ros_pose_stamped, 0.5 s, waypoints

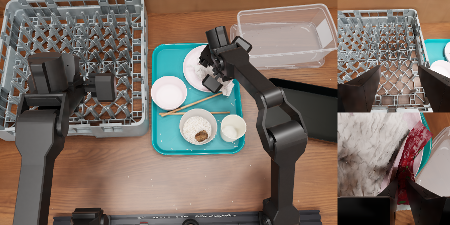R 502 -167 52, 44 -24 -87, 64 -60 48, 9. L 353 244 294, 73 -1 -68, -3 -100 -1, 50. Camera 35 31 911, 34 1 -94, -2 -100 -2
right_pose: {position: {x: 0.5019, y: -0.1665, z: 0.0522}, orientation: {x: 0.881, y: 0.399, z: 0.155, w: 0.204}}
right_gripper: {position: 0.0086}
left_pose: {position: {x: 0.3527, y: 0.2439, z: 0.2938}, orientation: {x: 0.916, y: -0.013, z: 0.401, w: 0.002}}
left_gripper: {position: 0.0503}

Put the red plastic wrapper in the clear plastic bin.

right_pose: {position: {x: 0.5114, y: -0.1864, z: 0.1704}, orientation: {x: 0.900, y: 0.348, z: 0.183, w: 0.190}}
right_gripper: {position: 0.0000}
left_pose: {position: {x: 0.3673, y: 0.1432, z: 0.2232}, orientation: {x: 0.929, y: -0.229, z: 0.288, w: 0.043}}
left_gripper: {position: 0.0277}
